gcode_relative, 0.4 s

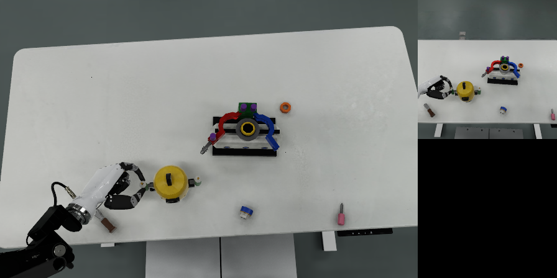R 372 -395 261, 12 80 -59, 98 -18 -5, 28, tips -42 125 188, -45 173 205, -49 122 152, -69 128 142, -89 134 133. L 317 179 97, 11 -86 -50, 99 12 1, 15, tips 37 103 197, 41 154 210, 44 111 155, 65 115 148, 87 119 142. Camera 158 27 959, 30 0 -95, 0 -100 0

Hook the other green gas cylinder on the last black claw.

T1 G91 G1 X0.0 Y0.0 Z0.0 A0.0 B0.0 C0.0 S31.6
T2 G91 G1 X0.3 Y0.2 Z-4.8 A0.0 B0.0 C0.0 S0.0
